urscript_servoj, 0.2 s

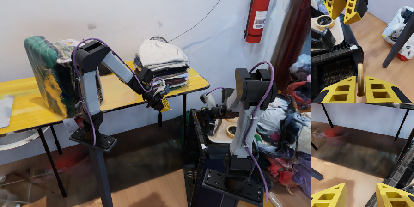R joints 17 97 34 18 -40 -29, 314 -104 48, 34 77 -54, 90 -42 -4, 30. L joints -26 93 40 2 48 40, 258 49 80, 6 -86 -51, -100 -9 3, 6. Camera -568 -247 721, 75 33 -57, 40 -92 0
servoj([0.3017, 1.6895, 0.5979, 0.3182, -0.6899, -0.5111]) # right
rq_move(174) # right
servoj([-0.4552, 1.6170, 0.6971, 0.0427, 0.8347, 0.6935]) # left
rq_move(239) # left

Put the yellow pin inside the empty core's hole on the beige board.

servoj([0.3811, 1.5613, 0.5092, 0.3664, -0.7600, -0.5071]) # right
rq_move(171) # right
servoj([-0.5287, 1.6507, 0.7564, 0.0056, 0.9000, 0.7522]) # left
rq_move(255) # left
